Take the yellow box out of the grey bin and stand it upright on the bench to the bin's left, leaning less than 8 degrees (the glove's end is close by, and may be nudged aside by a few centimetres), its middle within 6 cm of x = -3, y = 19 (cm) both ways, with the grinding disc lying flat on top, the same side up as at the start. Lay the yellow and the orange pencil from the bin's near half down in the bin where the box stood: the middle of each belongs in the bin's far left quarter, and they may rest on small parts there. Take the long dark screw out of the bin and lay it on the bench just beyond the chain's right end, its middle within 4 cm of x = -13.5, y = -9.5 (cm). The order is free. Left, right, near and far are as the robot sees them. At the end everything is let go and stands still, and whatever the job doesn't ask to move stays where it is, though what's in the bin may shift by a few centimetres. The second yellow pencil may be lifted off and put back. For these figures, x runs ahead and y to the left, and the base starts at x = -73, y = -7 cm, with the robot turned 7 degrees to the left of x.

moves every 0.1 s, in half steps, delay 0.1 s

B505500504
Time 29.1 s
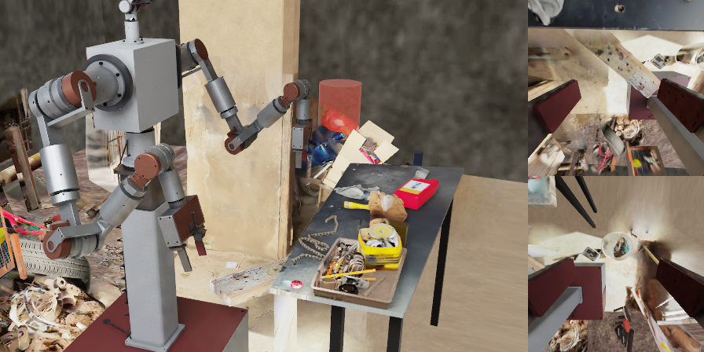C520 R451690594525597492468500405084e377676600 L535687791499600501469501405085e480663816 E500548

R497502497 L503496495 B510499507
R494502496 L503496495 B515499509
R497502497 L501498496 B519499511
L501498496 B520499511
B520498511
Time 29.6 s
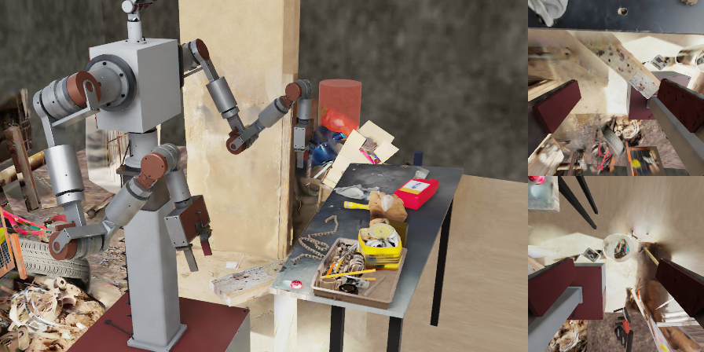C520 R456690594525597492470500405084e382676599 L537687793499600501470501405085e481663816 E500548

B520498512
B520498512
B520498512
B520498512
B520497512
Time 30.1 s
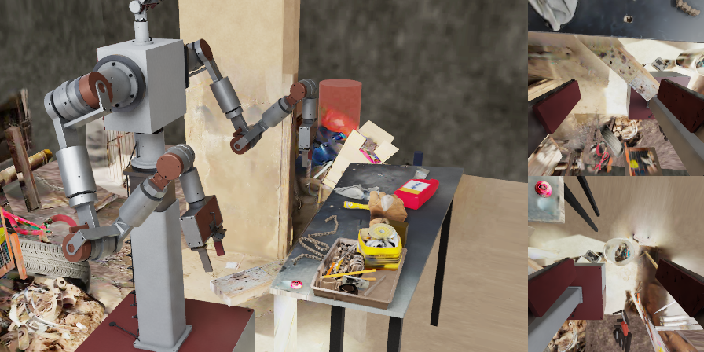C520 R465690593525597493472500404084e391676597 L541687794499600501473501404085e485663816 E500548

B520497512
B521497512
B521497512
B521498512
B520498512
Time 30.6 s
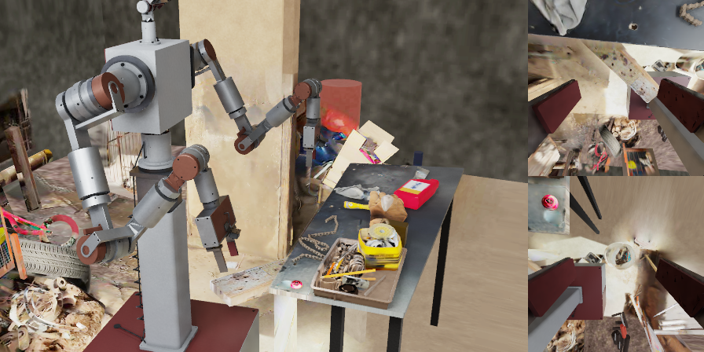C520 R474690593525597494475500403084e400676595 L545687796499600501475501403085e488663816 E500548

B520498512
B520498512
B520498512
B520498512
B520498512
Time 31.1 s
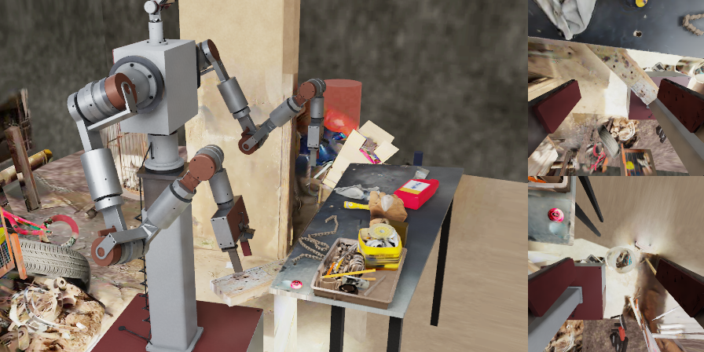C520 R484690593525597494478500403084e410676593 L549687798499600501478501402085e492663817 E500548

B520498512
B520498512
B521498512
B521499512
B521499512
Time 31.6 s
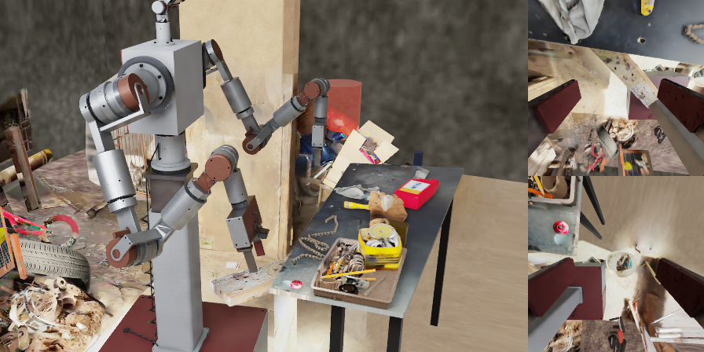C520 R493690593526597495480500402084e419676591 L553687800499600501481501402085e495663817 E500548

B520499512
B520499512
B520500511
B515500508
B511501506
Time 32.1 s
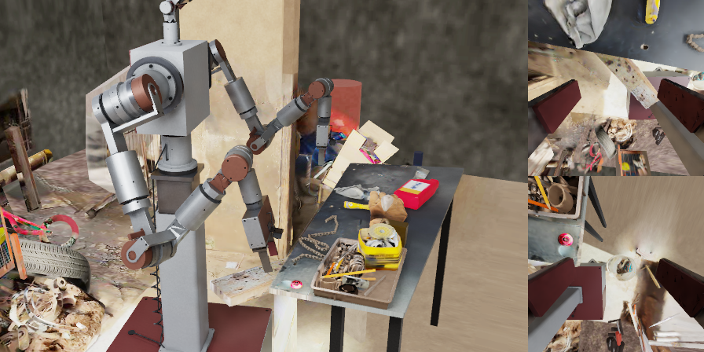C520 R502690593526597496483500402084e428676589 L556687801499600501483501401085e498663817 E500548

B506501503
hold
hold
hold
hold
R507500505500500498460 L504504487497502496460
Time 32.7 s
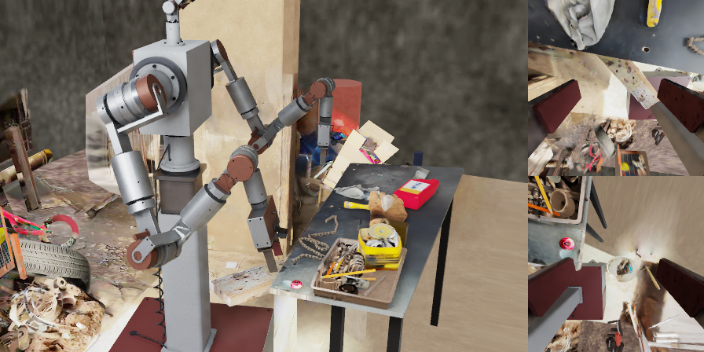C520 R505690593526597496484500401084e431676589 L558687802499600501484501401085e499664817 E500548

R516502510500500498460 L508506472494504491460
R533508519501498494460 L516512447491508483460
R549510525503496491467 L520518424486514476460
R563514536502496489482 L526524399481518469466
R578516544502496486494 L529528382478518463482
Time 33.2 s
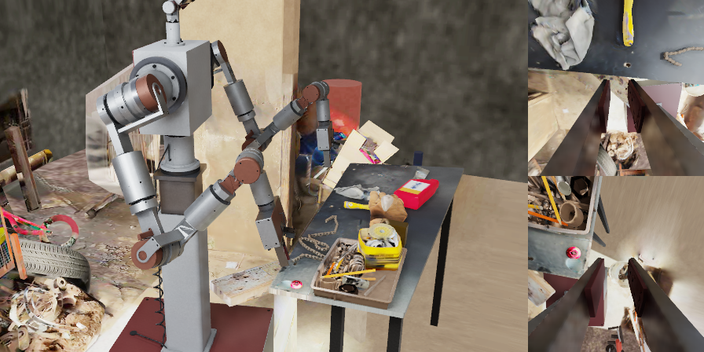C520 R512691597530595497485501401023e432676591 L561689791511599493477496403018e495667814 E500548

R585516549502494486500 L531530376477520461500
R589516550503494483500 L530530376477520461500
R590518552503494483500 L530530376477520461500
R590518552502494486500 L530530374477520461500
R591516552501494484500 L528530374477520461500
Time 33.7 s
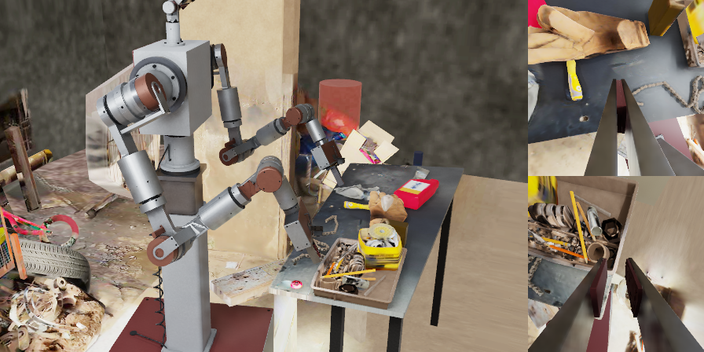C520 R537696611544590501491505401018e438677601 L572696753546582465454488412000e475677810 E500548

R590516552503494483500 L529528376477520461500
R590518552503494483500 L529528376477520461500
R590518552501494484500 L531528376477520461500
R587518551502496486500 L531526378476518463500e510498498
R585518549502496486500 L531524378476518463500e534492497
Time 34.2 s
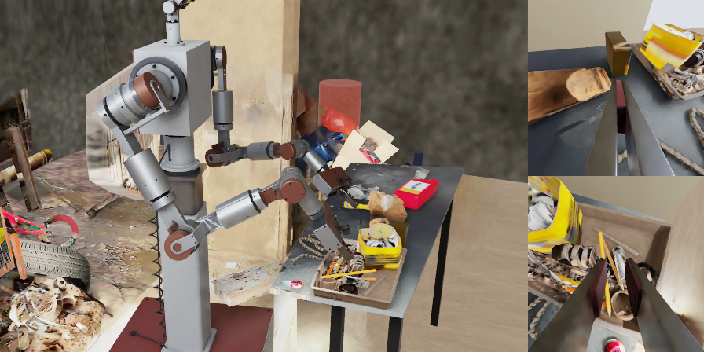C520 R562702625558582505497508400018e446675610 L581704719562551440434493425000e465680806 E500548

R580518546502496488500 L528524386483516468500
R574520543503496491500 L527520394486512474500
R565520538501498496500 L525516407489508484500
R556520534499498496500 L523514417494506491500
R543518528 L519510432497504494500
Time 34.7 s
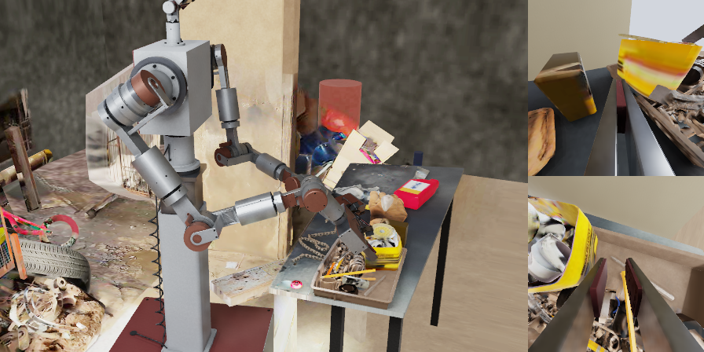C520 R582708636564576508501510400018e455672616 L588712691563527427424500434000e476676798 E500548

R531516519 L516506447
R522508513 L508504464
R514504510 L506500477
R507502505 L502502489
hold
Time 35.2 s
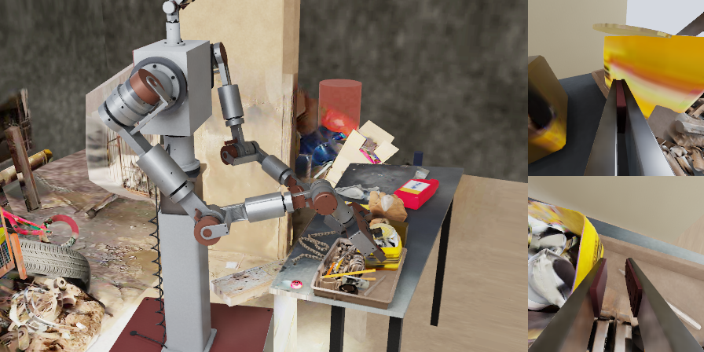C520 R588711640565576508502509400018e460669619 L590714679562525426423500436000e483671787 E500548

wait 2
R500502502 L502498498
R501502506 L501498494
R502502510 L500496488
R500504514 L501496484
R500504514 L501496484
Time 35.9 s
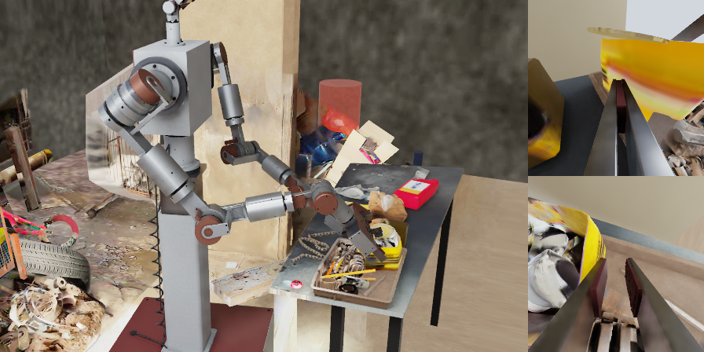C520 R589711642565576508502509400018e460669620 L590713677562525426424500436000e483670785 E500548

R500504514500502500500 L502496486
R500502512 L500498488
R500500512 L498500490
R502500510 L499500492
R501502508 L501500496
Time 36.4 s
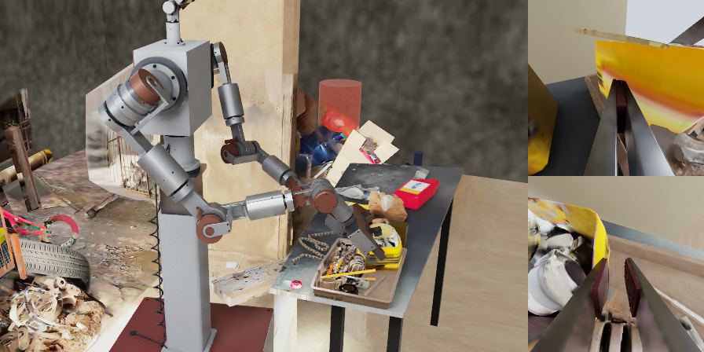C520 R589711644565576507500509400016e460668622 L591713675563525426424499435000e483669782 E500548

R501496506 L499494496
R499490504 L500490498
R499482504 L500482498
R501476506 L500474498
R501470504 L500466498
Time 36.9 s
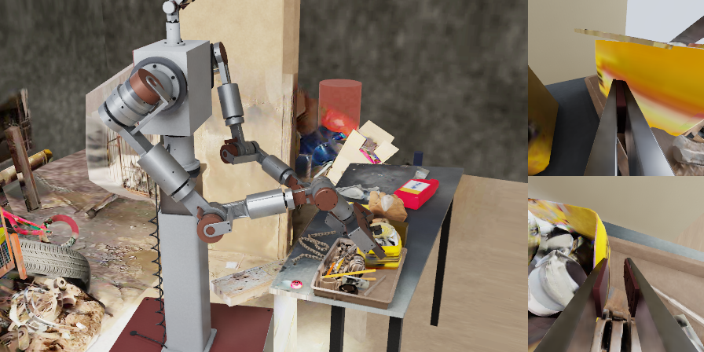C520 R589710644564576506500509400015e461668622 L591712675563526427424499435000e482669782 E500548

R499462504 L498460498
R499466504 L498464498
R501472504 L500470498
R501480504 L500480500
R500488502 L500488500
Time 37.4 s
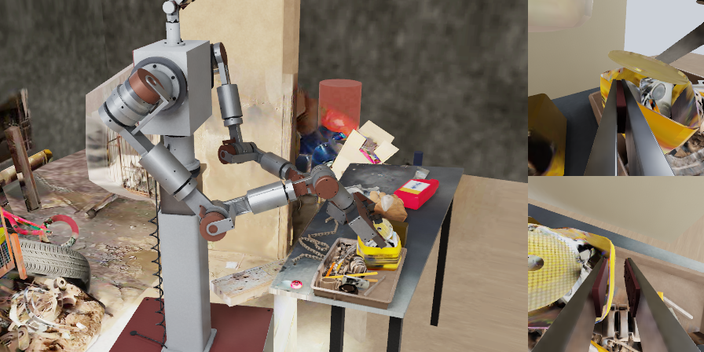C520 R589702645564576507501509400016e463667622 L591702674563525426424500435000e480670782 E500548

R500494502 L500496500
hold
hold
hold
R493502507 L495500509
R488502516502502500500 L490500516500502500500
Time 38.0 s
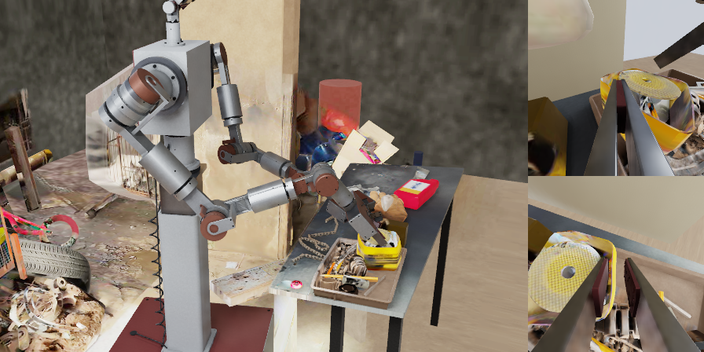C520 R589700646565576508501509400016e463667623 L591700674563524426424500435000e481671783 E500548

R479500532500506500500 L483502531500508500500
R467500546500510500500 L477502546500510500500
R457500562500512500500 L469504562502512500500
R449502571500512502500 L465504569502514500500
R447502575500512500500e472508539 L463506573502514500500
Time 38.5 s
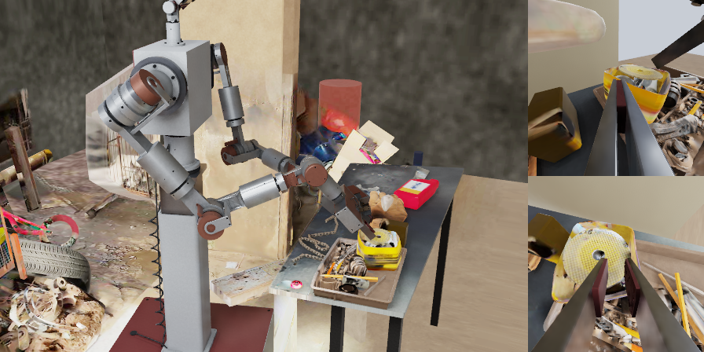C520 R581699657565576502492510401016e458669632 L585699684556524421418501442000e484673802 E500548

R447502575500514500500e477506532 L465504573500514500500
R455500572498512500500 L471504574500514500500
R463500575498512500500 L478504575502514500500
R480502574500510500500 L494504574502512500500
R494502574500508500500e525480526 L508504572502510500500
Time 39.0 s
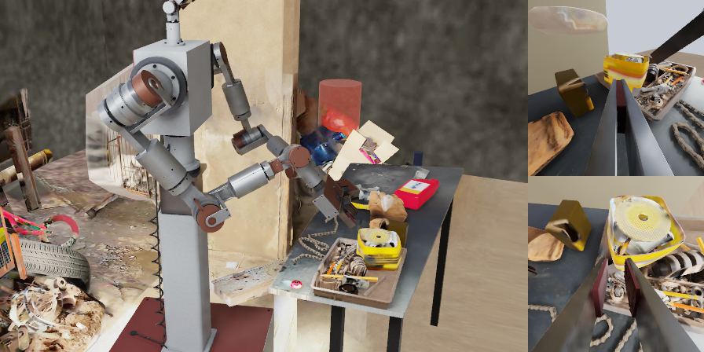C520 R569699676565576494479510403016e452669644 L576700703545525414411500454000e494666833 E500548

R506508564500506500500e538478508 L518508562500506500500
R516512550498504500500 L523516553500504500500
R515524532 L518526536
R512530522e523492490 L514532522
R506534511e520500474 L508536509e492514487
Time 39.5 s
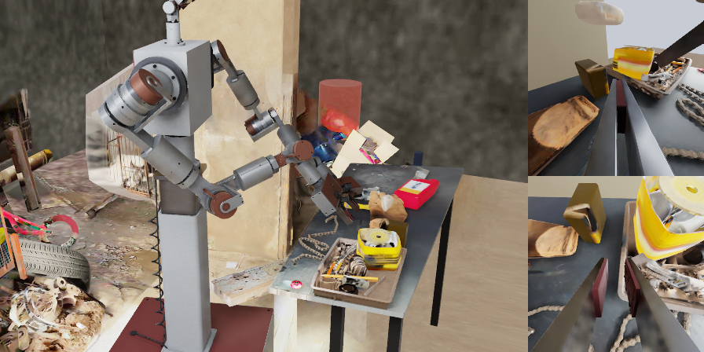C520 R570704691564577491474510404016e458664650 L581704717541525412409500458000e505653845 E500548

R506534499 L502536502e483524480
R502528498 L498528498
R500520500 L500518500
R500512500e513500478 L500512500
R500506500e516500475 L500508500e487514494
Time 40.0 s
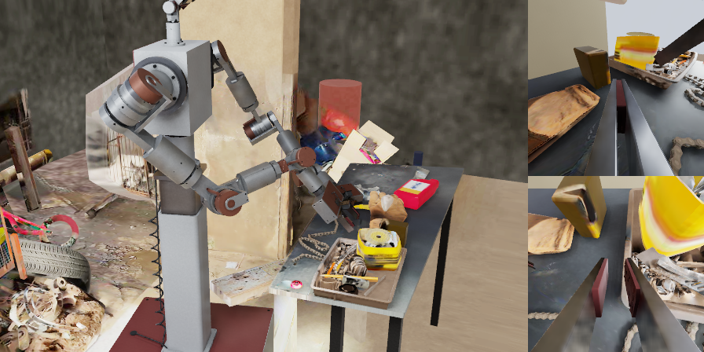C520 R571711692564576491474510404016e460664647 L581712718541525412410500457000e504655842 E500548

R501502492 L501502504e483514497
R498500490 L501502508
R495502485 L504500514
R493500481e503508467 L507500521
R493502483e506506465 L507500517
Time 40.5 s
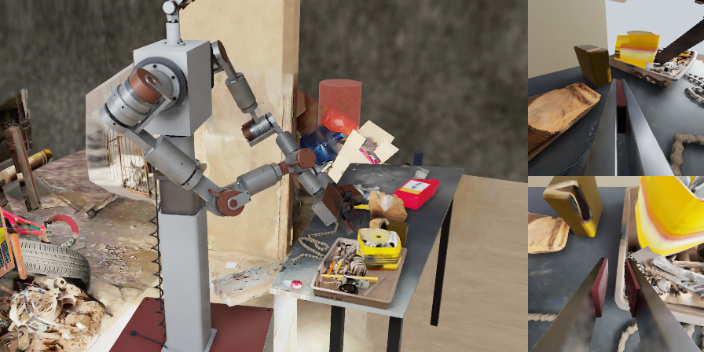C520 R571712690564576491474510404016e462665643 L582712719541525412409499458000e502657842 E500548

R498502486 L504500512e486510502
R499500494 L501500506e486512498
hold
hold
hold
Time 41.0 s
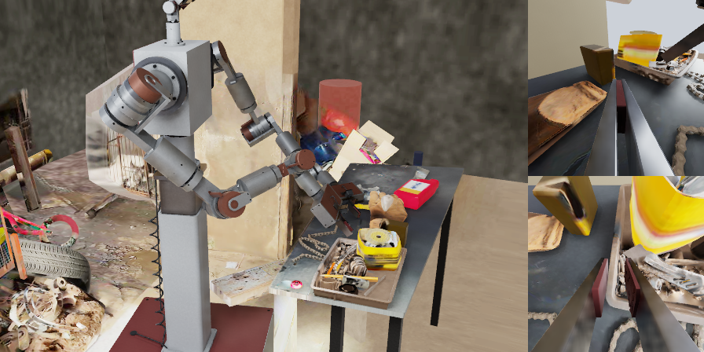C520 R570712687564576490474510404016e462666638 L583712722541525412409500458000e500658842 E500548

R496496486 L503500491500498500500
R494492473 L503498483500496500500
R486488448 L505496469500490498500
R480482424500498500500 L507496454498486498500e458548450
R485486403500492500500e480524402 L508494438496482501500
R489488392500488500500e480518388 L512492425498480500500
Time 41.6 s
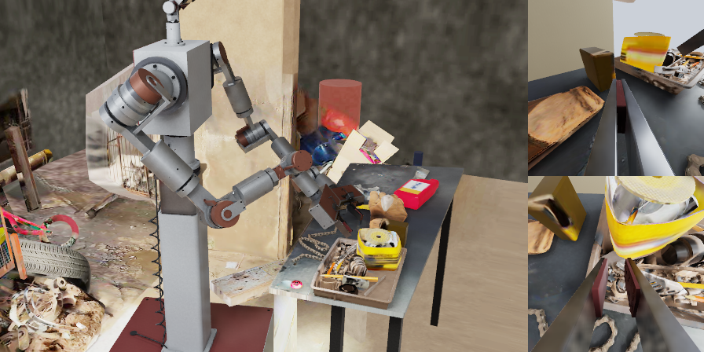C520 R567708674565576492477510403016e459669626 L585712715549524416414501450000e494665834 E500548

R495494381500480500500 L512494421496480501500
R501500376500474500500 L510494422496482499500
R515504388500478500500 L508498424498486500500
R528506407500482500500 L511498425498490500500
R549508442500488500500 L509500432498494500500
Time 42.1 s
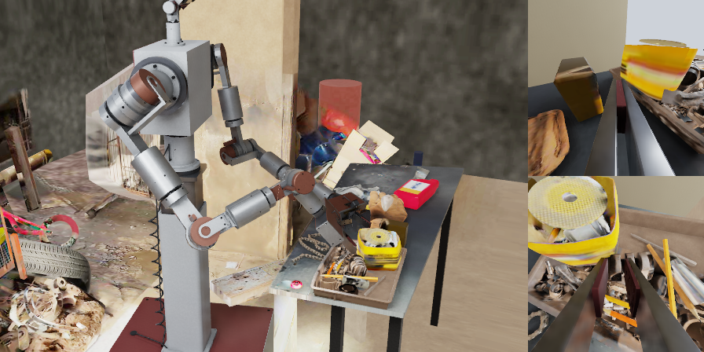C520 R568708646565576506497510401016e455671598 L588710694562522425423501437000e481675806 E500548

R568510471 L508500436
R574508492 L508500450
R574508504 L507500458
R554506507 L506500473
R533502505 L503498481
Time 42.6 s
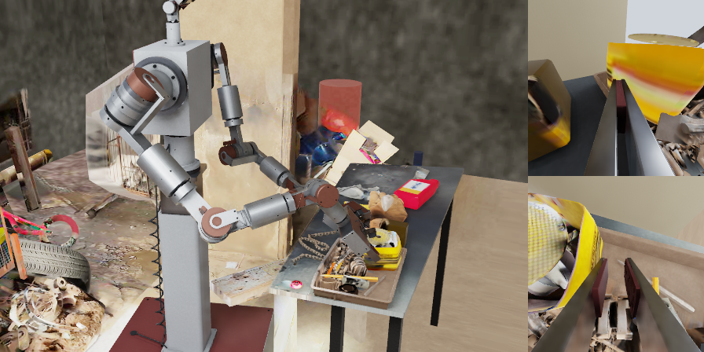C520 R584710639564576508500510400016e463665595 L589712681563522425424500435000e481672789 E500548

R517500503 L503500491
R504498501
hold
hold
R501502504 L499498496
R501504506 L499494492
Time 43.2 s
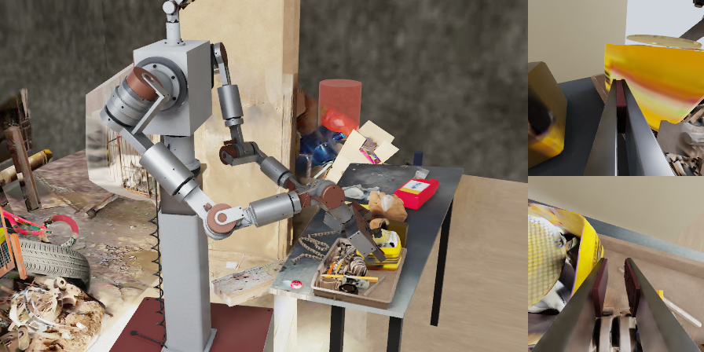C520 R588711640564576508500510401016e466663597 L590712679563522425424500435000e482671786 E500548

R500504512 L500492486
R501506516 L501492482500502500500
R501506516 L501492482
R501502516 L501494484
R500500514 L500498486
